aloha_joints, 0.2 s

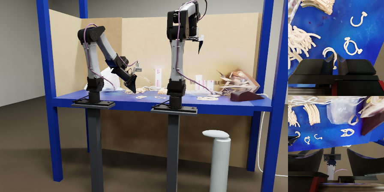R joints -11 87 109 -86 -4 -9, 279 -277 293, 45 -1 -89, -2 -100 0, 87. L joints -14 81 32 -3 34 35, 276 81 36, 37 -67 -65, -88 -48 0, 10. Camera -1009 -361 268, 94 28 -19, 28 -96 0
[-0.246, 1.407, 0.566, -0.057, 0.597, 0.612, 0.11, -0.198, 1.511, 1.907, -1.507, -0.076, -0.155, 1.00]

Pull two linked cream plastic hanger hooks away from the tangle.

[-0.244, 1.449, 0.516, -0.028, 0.605, 0.622, 0.00, -0.198, 1.511, 1.907, -1.507, -0.076, -0.155, 1.00]
